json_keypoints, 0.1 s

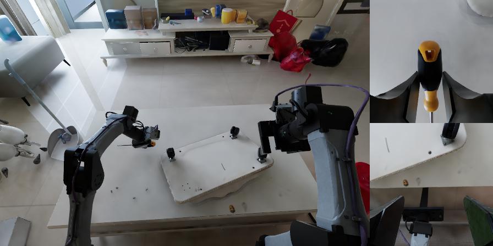R 273 -357 296, 44 -1 -90, -1 -100 1, 87. L 503 150 54, 15 -51 -85, -98 5 -20, 32. Camera -47 -39 800, 68 -2 -73, -5 -100 -1
{"right": {"points": [219.9, -355.8, 403.4, 273.1, -303.6, 295.2, 272.5, -410.6, 296.2]}, "left": {"points": [485.8, 211.9, 155.7, 477.6, 151.6, 49.0, 529.0, 149.0, 59.4]}}

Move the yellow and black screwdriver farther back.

{"right": {"points": [219.8, -355.8, 403.5, 273.1, -303.5, 295.3, 272.4, -410.5, 296.2]}, "left": {"points": [518.3, 234.1, 153.6, 523.0, 173.6, 48.3, 560.5, 176.8, 55.1]}}
